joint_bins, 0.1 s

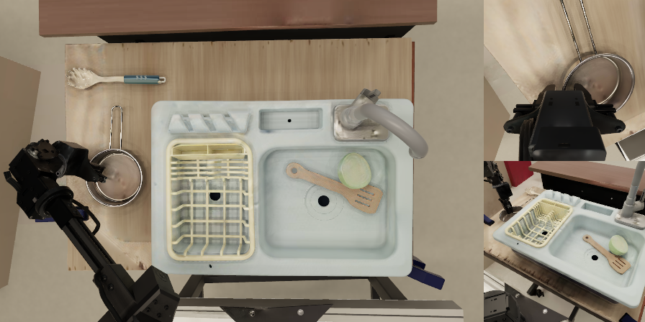R joints 44 53 -35 -3 80 72, 326 300 21, -8 -16 -98, -46 -87 18, 25. Camera 347 -15 788, -3 7 -100, -5 -100 -7

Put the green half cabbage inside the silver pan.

128 124 128 128 132 127 114
